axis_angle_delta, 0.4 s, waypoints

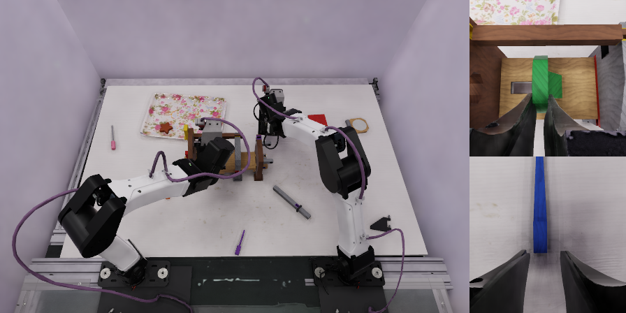R 495 -110 38, 67 -4 -74, -5 -100 1, 31. L 336 90 122, 86 1 -50, 2 -100 1, 14. Camera -189 24 952, 53 -1 -85, 0 -100 0

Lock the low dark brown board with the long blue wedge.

right position: 1.5 0.5 -0.9; rotation: 0.57 -0.61 0.56 1.1; gripper: 3.1
left gripper: 0.0
